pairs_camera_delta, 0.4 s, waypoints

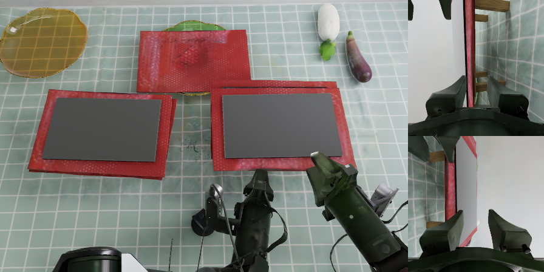R 211 54 687, -37 -68 63, -2 -68 -74, 38. L 112 89 733, 22 -68 70, 1 72 69, 30. Camera 813, -2 -45 -89

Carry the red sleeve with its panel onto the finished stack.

R: position x=+0 y=+0 z=+0 rotation rx=+0.0 ry=+0.0 rz=-0.1 grip=+1 | L: position x=+9 y=-31 z=+16 rotation rx=+0.0 ry=+1.1 rz=+0.0 grip=+1
